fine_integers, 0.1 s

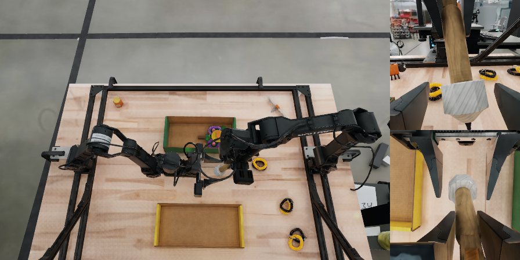R -39 -102 175, -12 36 -92, 99 5 -11, 20. L -46 -69 119, -3 -100 -3, -100 3 0, 61. Camera -301 6 1047, 41 1 -91, 0 -100 -1
-3875,-10216,17476,-19417,-19937,-2493,1970,-4573,-6908,11917,12082,-12476,11768,6059

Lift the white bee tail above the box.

-4349,-10241,17392,-19969,-19925,-3374,0,-4598,-6915,11894,12080,-12479,11765,6206
